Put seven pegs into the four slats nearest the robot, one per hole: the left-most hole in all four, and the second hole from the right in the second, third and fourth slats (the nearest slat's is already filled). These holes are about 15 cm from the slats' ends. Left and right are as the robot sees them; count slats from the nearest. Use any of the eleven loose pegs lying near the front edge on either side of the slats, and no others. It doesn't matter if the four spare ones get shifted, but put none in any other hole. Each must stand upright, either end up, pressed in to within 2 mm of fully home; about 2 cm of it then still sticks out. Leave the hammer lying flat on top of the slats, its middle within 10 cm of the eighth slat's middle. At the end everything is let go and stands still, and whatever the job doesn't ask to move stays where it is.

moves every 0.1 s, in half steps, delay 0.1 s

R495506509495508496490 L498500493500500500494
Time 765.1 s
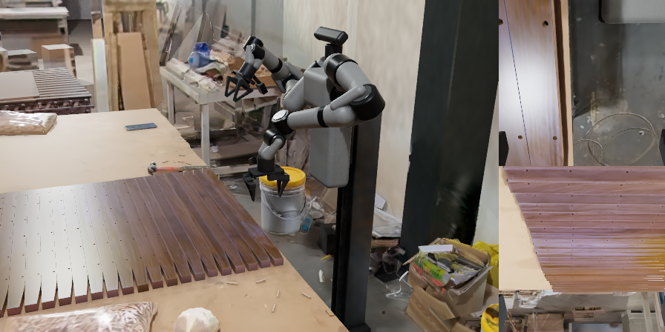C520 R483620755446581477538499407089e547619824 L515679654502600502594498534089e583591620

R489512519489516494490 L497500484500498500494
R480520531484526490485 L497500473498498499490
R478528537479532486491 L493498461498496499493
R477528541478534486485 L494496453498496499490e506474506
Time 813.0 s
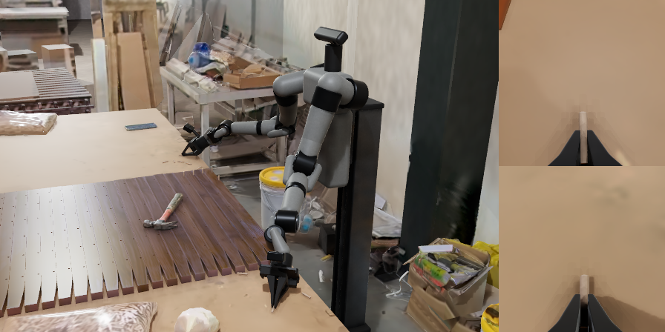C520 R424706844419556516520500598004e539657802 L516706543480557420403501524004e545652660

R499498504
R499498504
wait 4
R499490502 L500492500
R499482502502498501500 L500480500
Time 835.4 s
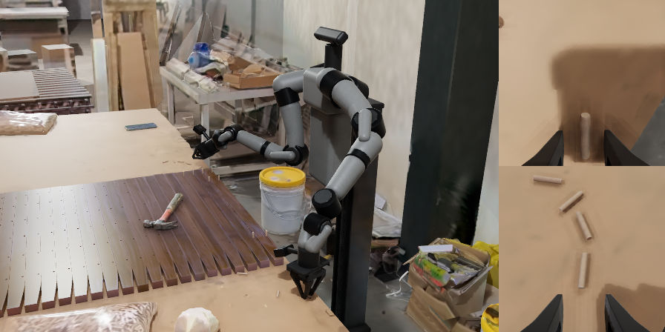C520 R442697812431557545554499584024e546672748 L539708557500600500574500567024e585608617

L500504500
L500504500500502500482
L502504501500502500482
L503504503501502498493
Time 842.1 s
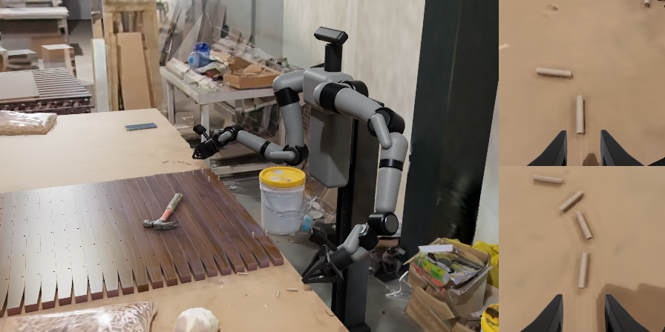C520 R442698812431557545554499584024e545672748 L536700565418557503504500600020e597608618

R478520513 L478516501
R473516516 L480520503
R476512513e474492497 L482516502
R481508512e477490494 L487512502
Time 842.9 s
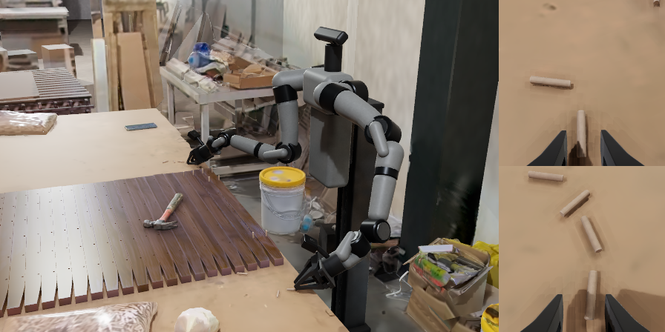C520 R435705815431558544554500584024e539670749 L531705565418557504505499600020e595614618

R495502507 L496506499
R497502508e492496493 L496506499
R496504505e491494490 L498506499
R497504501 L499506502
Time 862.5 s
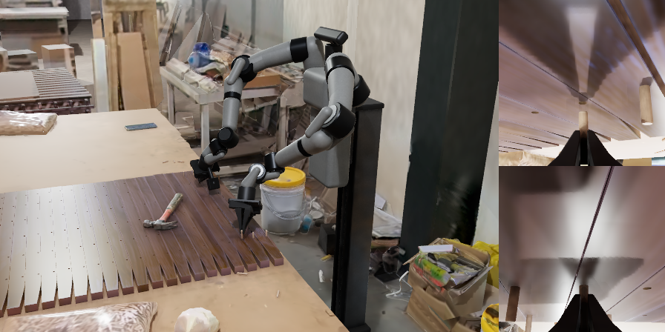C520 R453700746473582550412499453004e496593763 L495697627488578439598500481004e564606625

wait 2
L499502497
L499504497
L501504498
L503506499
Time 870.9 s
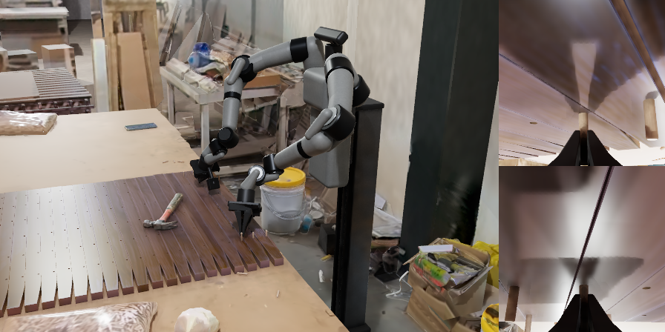C520 R453700746473582550412499453004e496593763 L495699626489579440599501484004e564607625

L502504513
L502504513
L502504513
L502504511
L500504511
L500504511
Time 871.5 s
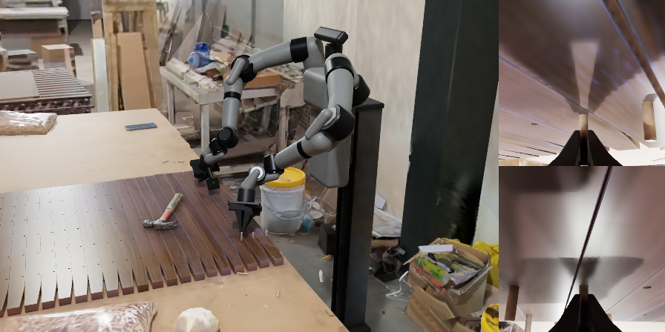C520 R453699747473582551411499454004e496593763 L495699627489580440599501483004e564607625

L501504509
L497498503
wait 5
R501504498500498500496 L497502501500500500496
R501508498 L498506499
R501510498 L498508499
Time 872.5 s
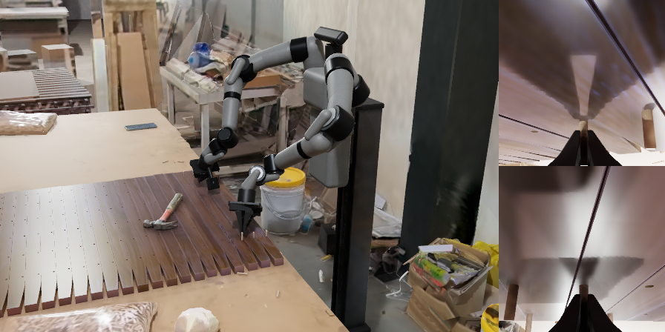C520 R452700747473582551411499454004e496593763 L495700628489580441599500483004e564608625

R501514496 L501512498
R501514496 L501512498
R501514496 L501512498
R501506496 L498506495
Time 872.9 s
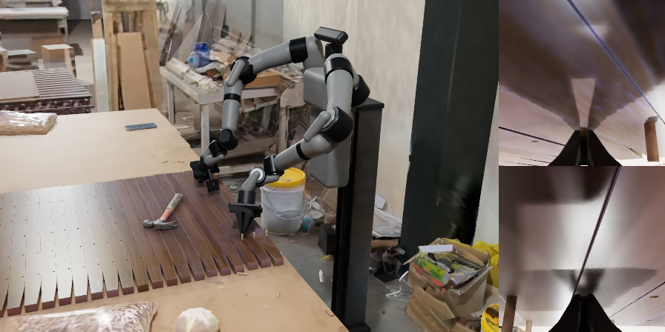C520 R452701748473581551411499454004e496594763 L496701629490580441598500483004e563609625

R502506494 L498506495
R502502494498496499514 L499502496499500502514
R502498494498496499507 L500496494499500502506
R501498496498498499514 L500498494499500502513
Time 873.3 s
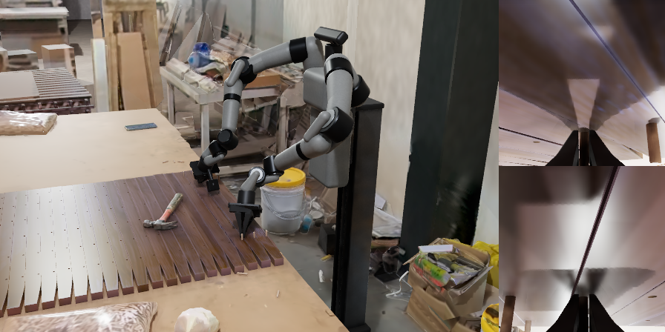C520 R452701747472582551412499453009e496594763 L495701630489581442598500482009e563609625

R502500501500500500508 L502496482497496501508
R503502503501500498505 L502496477496496501506
R502502505 L502496477496496501500
R502502505 L502496477496496501500
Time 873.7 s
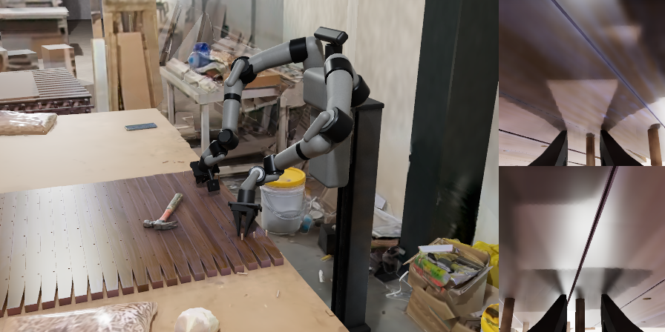C520 R452701746472582550412499453019e496594763 L495701632488581443598501481019e563609625

R502502505 L503496475496496501500
R501492504 L503484480
R501482503 L502472484
R498470510497504503500 L504464484500492506500
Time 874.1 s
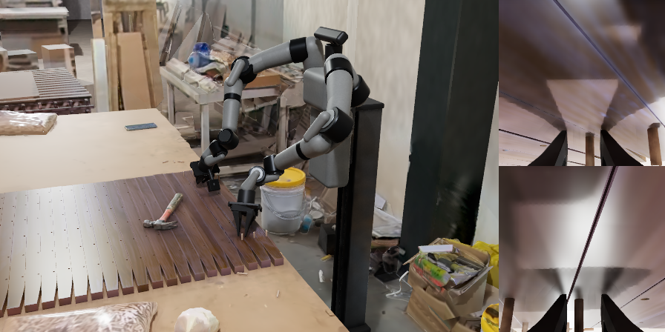C520 R453700745471582549413499451019e497593764 L496700630489581442598500481019e564608625

R497464525494508504500 L502458490502488511500
R492466540491514507500 L509466476504480518500
R485466541487518512500 L513474464506474524500
R485476552483522513500 L516482457507470528500
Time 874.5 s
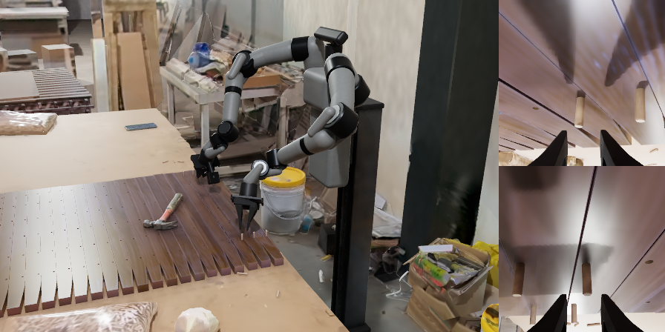C520 R453695749472584546410494456019e498589770 L496694629486581443599510490019e567606624

R489486560481524512500 L522494461508470526500
R489492566481526512500 L526500463508472524500
R497500567481526510500 L523498459508472524500
R495500566481524512500 L524498458508470524500
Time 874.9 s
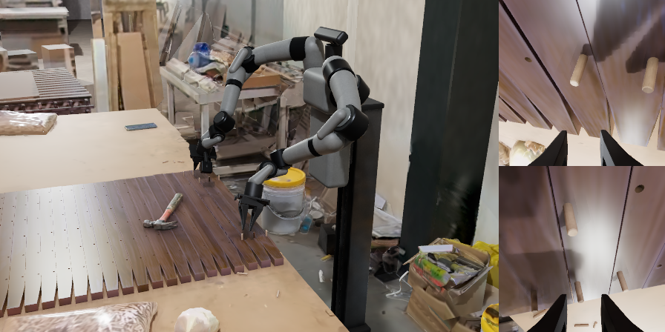C520 R449691757470588537406480472019e501587782 L499692622481582445595529511019e574607621

R495500566481524512500 L528500459506470524500
R496502564481524510500 L528502463506472524505
R497502563481524510500e532512565 L528504463508472524505
R497502561479524511500e535512562 L529504461508472524500
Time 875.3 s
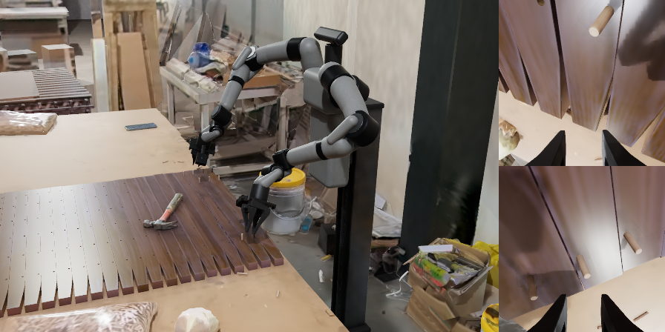C520 R447690768467590528405469491019e506588794 L502690615476581446583546531022e581611620

R500506566481522512500 L533508461507472522500
R502508571482524508505 L534512464507472522500
R498506563481524510505 L534512465509472522500
R493500559481522512500 L535512468510472520500
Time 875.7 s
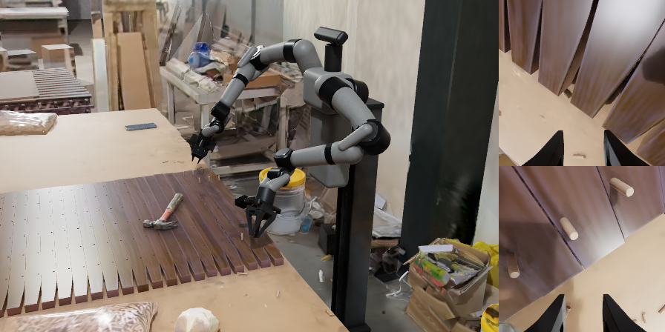C520 R445691779463591519409461511022e512589804 L504689607470578446565558549023e590617619

R499504561481522510500 L539516469510472520500e542528502
R498504563481524510500 L536518471510474520500e540530506
R494502564481524512500 L531514469508474520500
R493502568481524512500 L529514472509474522500
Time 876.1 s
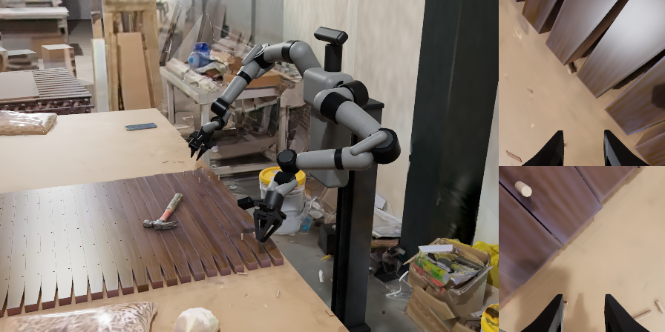C520 R444691787457590510415456530024e518588810 L509689599467576444542565564023e598625620

R494502568481524510500 L530518477511474523500
R495504566483524511500 L529520479511474523500e540556536
R494504564483524513500 L525518477511472523500e534556540
R494506564481524510500 L523510466510472525500
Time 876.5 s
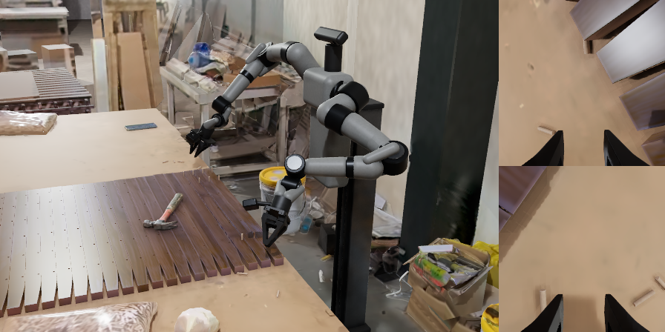C520 R441691799450586502427456552024e522587813 L514690593464574443515565574023e607637627

R493504566481524510500 L519506464509472527500
R492504563481524510500 L523510466510472525500
R492508563481524510500 L522510470510472525500
R492510557483522511500 L520506463508470526500
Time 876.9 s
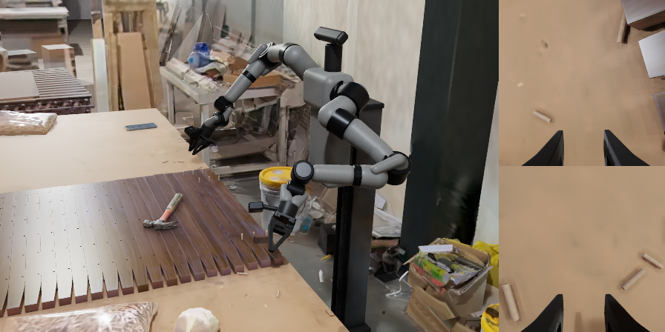C520 R439691808444583498438459567024e523588815 L516691587462571440491562578023e611647635

R494510551481522510500 L517506464509470527500
R493512542481524512500 L519508464509470527500
R494512540481524510500 L517504464507472528500e483554560
R495512532481522510500 L515506463509472529500e474552561
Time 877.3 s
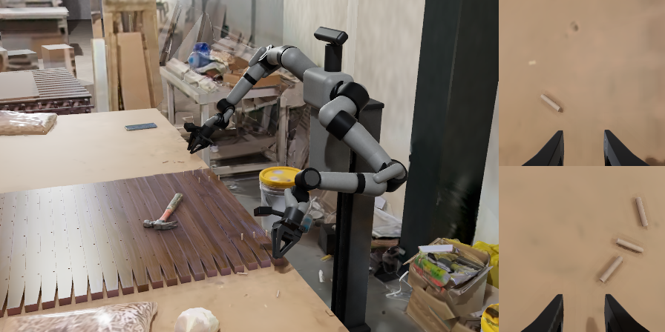C520 R436693816436577495453466581024e523591815 L520692580461567437465553577023e610656645

R495512526481522510500 L514508462509472527500
R495514519480522510500 L509504463509472529500
R494516517480522510500e501526509 L507502462507470528500
R495516509479520511500e501526509 L505506468507470528500e441536551
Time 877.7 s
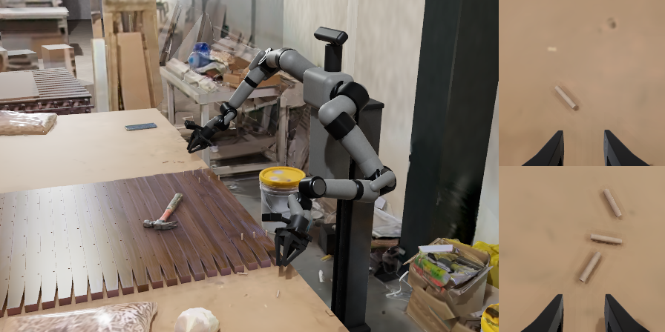C520 R433694821429570495469475592024e523594816 L523695574461564434442539571023e604665656

R507522509480520510500 L501506475509472529500e433534555
R514524516483522507500 L499506480509472529500
R503514510482522508500 L500506483509472527500
R499510504481520510500 L501506485508470526500
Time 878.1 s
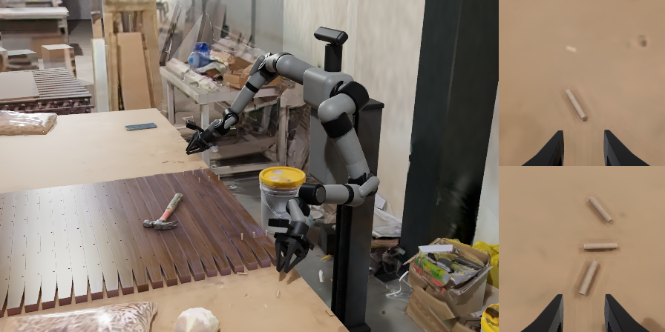C520 R432696821422563495484488598024e522599817 L523697569462561430423522560023e593671666

R501514503482518508500 L498504489507470528500e420512552
R499514502487514506500 L494506494508474526500e418506551
R497512501490510503500 L494506494509478522500
R496508501495506502500 L495506492504488512500
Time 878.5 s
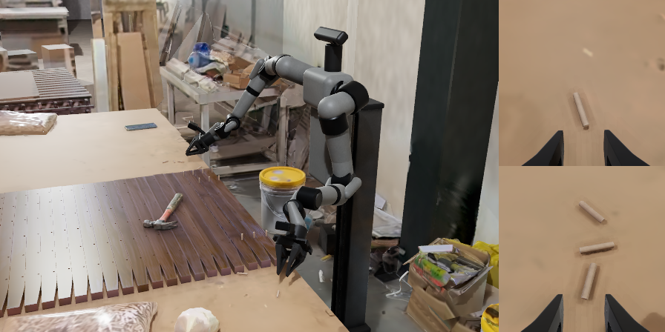C520 R431698822418557498497499600024e522602816 L522698568466558426410502544023e579673674

R497508501 L500504489501496504500
R497510501 L502506490e473496511
R497510501 L502504490e468496512
R497508501 L496500494
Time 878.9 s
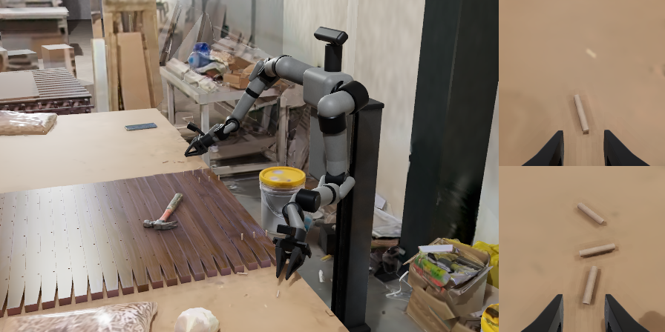C520 R430699822417556498498500600024e522604816 L522699566466558426409501542023e575672676

R501506503 L497500497
R502504501 L503500497
R504504501 L503500497
R504504501 L503500497
R504504501 L503500497
R502504501 L503498497
R502504501
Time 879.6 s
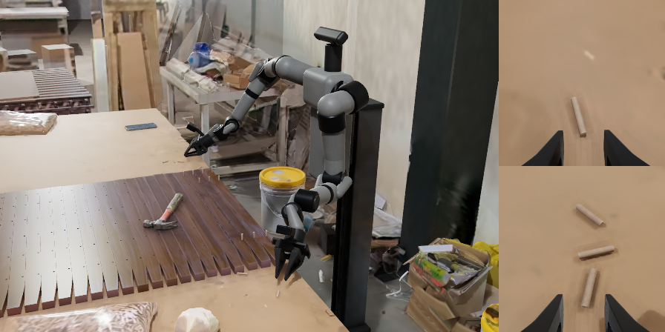C520 R430699822417556499498500600024e521605816 L522699566466558426409500542023e573672676

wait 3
R496508501 L496506492
R489512500 L495512485
R486516497 L492516482
R488518493 L493514478e478492490
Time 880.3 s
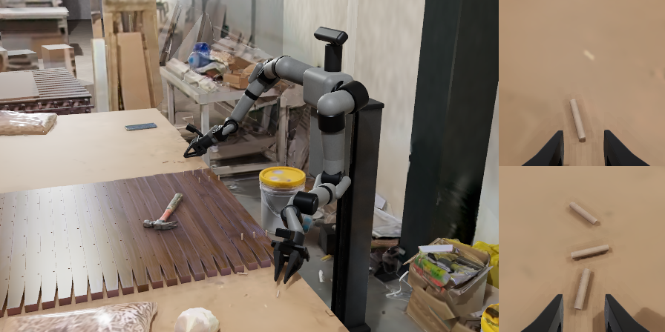C520 R429701823417556500499499600024e521607815 L521702564466558426409499541023e571671675

R492514493 L493506483e479494494
R493514495 L493504489
R491512497 L489510494
R493508495 L496510494500498500500
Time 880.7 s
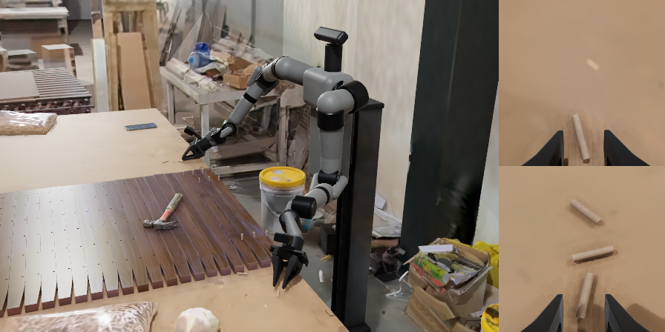C520 R427704823417556500499499600024e520610814 L520704561466558426409500542023e569670674

R498508493 L499506496
R497508497 L500502494
R496508499 L501506496
R499508497 L503506497
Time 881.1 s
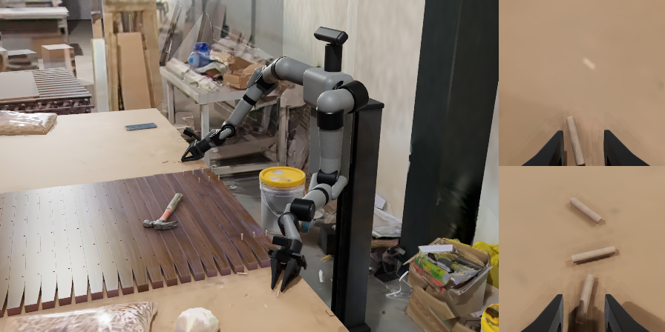C520 R426705823417556500499499600024e519611814 L519705561466558426409499542023e568670673

R499508496 L503504497
R499506496 L503506499
R498504495 L503504499e490498505
R498504495 L503506499e490498505
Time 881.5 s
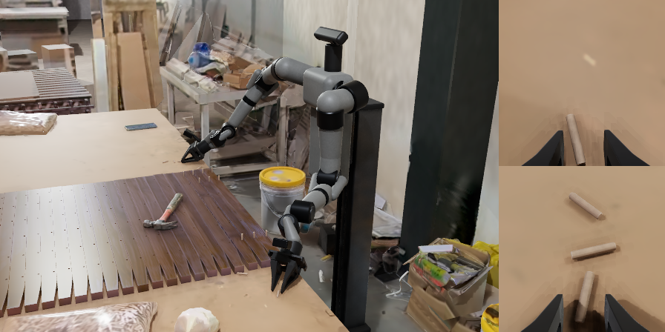C520 R426706823418557500499499600024e519612814 L519706560466558426409500541023e568670673

R499504496498498499482 L498504499500500500482
R501504496498498499482 L497502501500500500482
R503504499501498498494 L499502502500500500493
R504504501 L501504503
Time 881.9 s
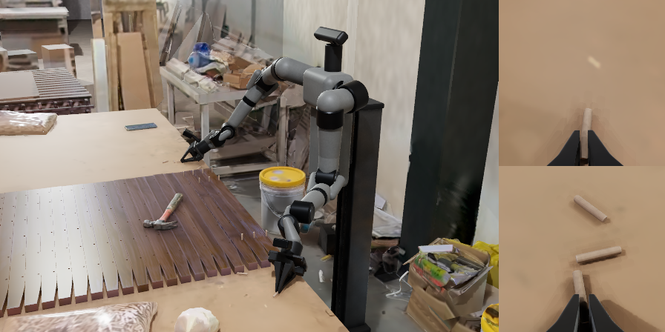C520 R426706822417556498498500600006e519613813 L519706560467557425409500541005e566670674

R502504501 L501504503
L501504503
R502504501 L499504502500500500507
R504504501
R504504501
R502504501
hold
R502504501
R504504501
hold
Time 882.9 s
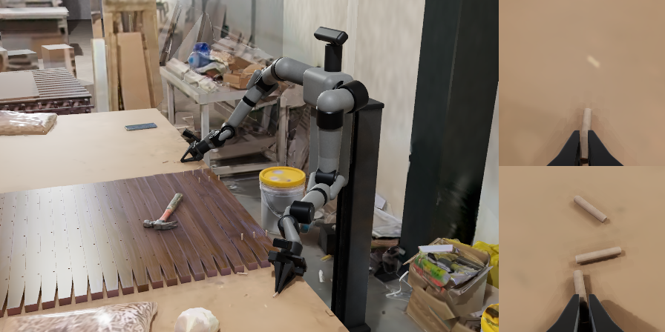C520 R426706822417556498498500600006e519613813 L519706560467557425409500541005e566670674

R502500501
R502498501
R500496500500500500509
R503498499500500500509
R501498498500500500507
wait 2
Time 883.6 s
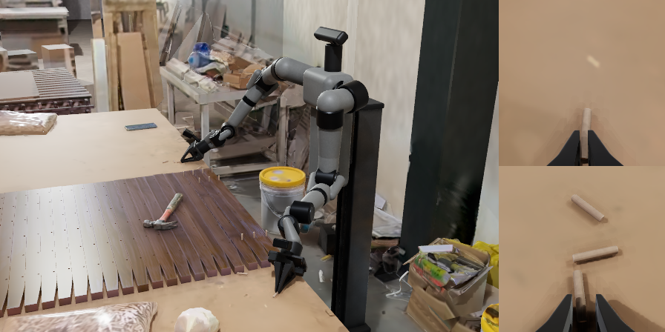C520 R426706822418557499498499600013e519613813 L519706560467557425409500541005e566670674

hold
R496494499
R492490497
R492494497
R494500498
R494502500
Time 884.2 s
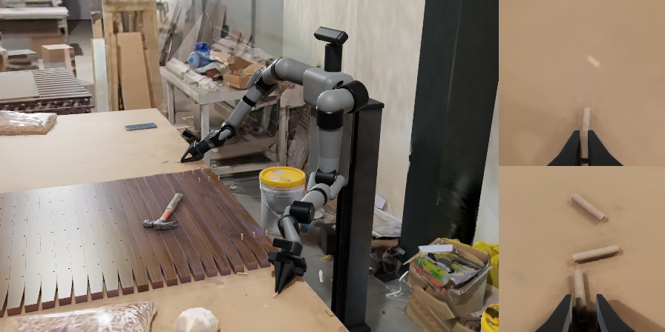C520 R426706822418557498498499600014e519613813 L519706560467557425409500541005e566670674

R494502498
R495504496
R495504496
R495504496497500501492
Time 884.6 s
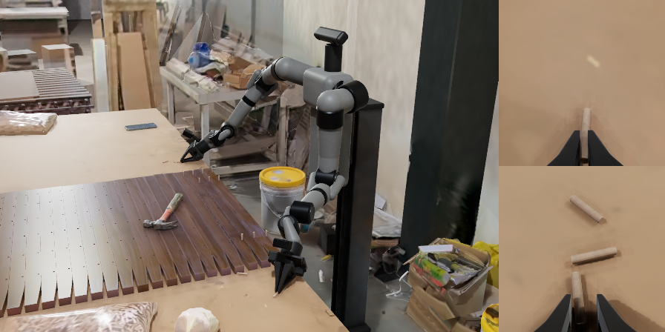C520 R425706823418557499498499600014e519613813 L519706560467557425409500541005e566670674

R498504495497500501492
R499504496
R500502500
hold
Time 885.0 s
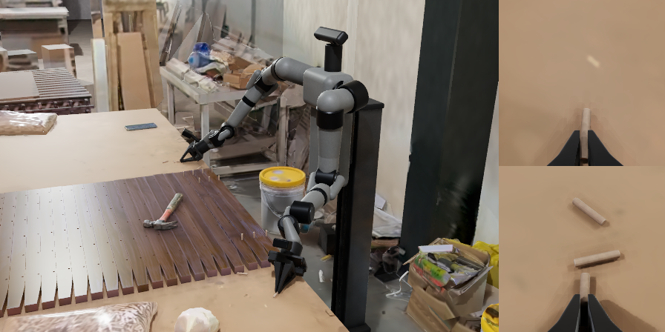C520 R425706822418557498498500600005e519613813 L519706560467557425409500541005e566670674

hold
hold
hold
hold
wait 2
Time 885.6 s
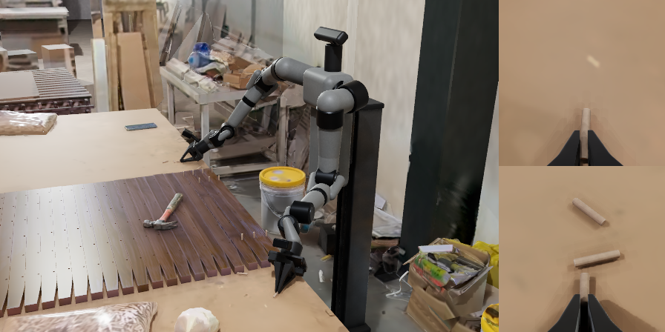C520 R425706822417556498498500600005e519613813 L519706560467557425409500541005e566670674

R501494498 L500490500
R501486498501500498500 L500480500501502498500
R499470497508494496500 L501468503497510490500
R501458496513488494500 L501460503493520483500
R498444495517486493500 L502462507492526476500
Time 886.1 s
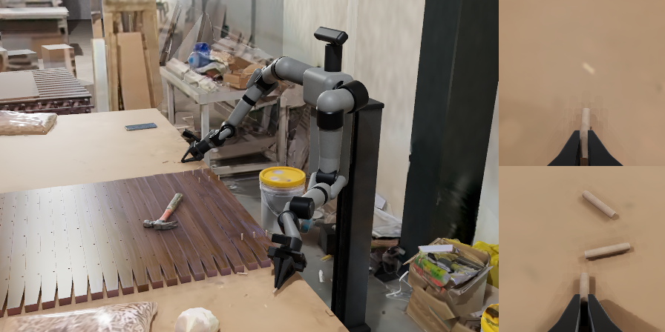C520 R427705819420560496493498600004e519609814 L518701561464558427412505547004e570670673

R493436495520484492500 L505468510491526471500
R495440485522482493500 L498472516491526471500
R497446478524480492500 L497474520492526474500
R502456471522480491500 L496478524492526474500
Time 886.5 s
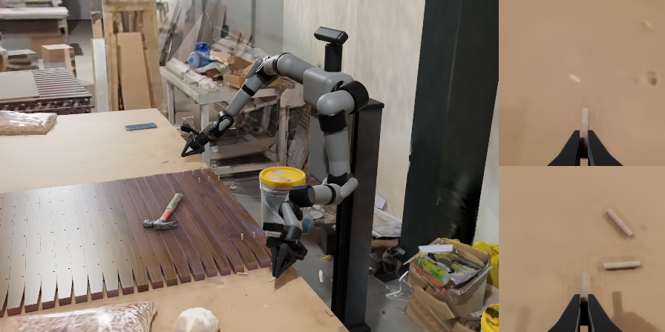C520 R428697815426567494479486597004e520600815 L517695564462561430424523561004e580671668

R501458468522480491500 L495482526491528471500
R503464469522480491500 L492484529491528471500
R502468465522480491500 L492484527491526473500
R502472465524480492500 L490486528491528473500
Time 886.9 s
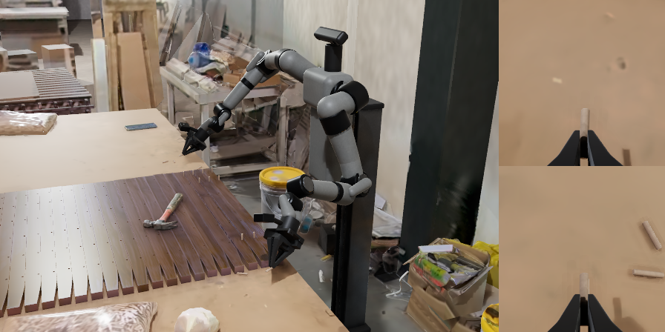C520 R431693807434575494463475590004e521595815 L515691570460564434442539572004e590669661

R503474463524480494500 L492490529491528473500
R502476460522480493500 L492492529491528471500
R502478454520480490500 L491492531491526471500
R501480451520480490500 L489490530491526473500
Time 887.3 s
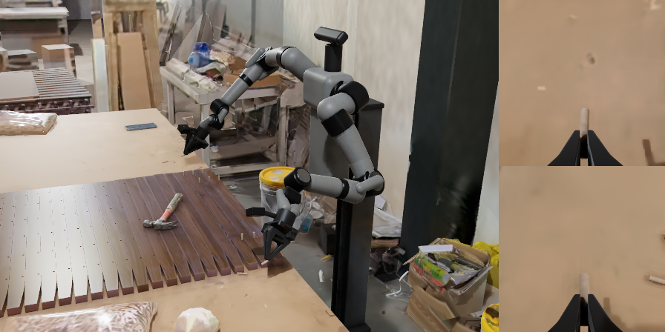C520 R433691801440580497451466580004e520592814 L512690576460567438463550578004e597665653

R501482449520478492500 L487492529492528474500
R503484450520478492500 L489496530492528474500
R503486450520478490500 L489494530491528473500
R501484449520478490500e489510496 L487494529491528473500
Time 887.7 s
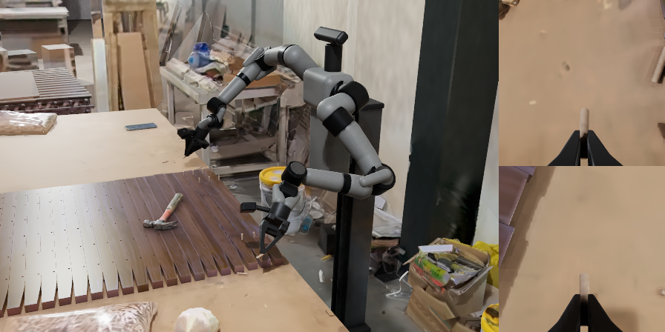C520 R435690792447585502437460567004e518592812 L509689582460571442487559580004e602657643

R501486445519478490500e487514495 L485494529491526473500
R508492450519478490500 L483490528489526473500
R514500454520480486500 L480482527488528474500
R506490447519478488500 L481482523489528477500
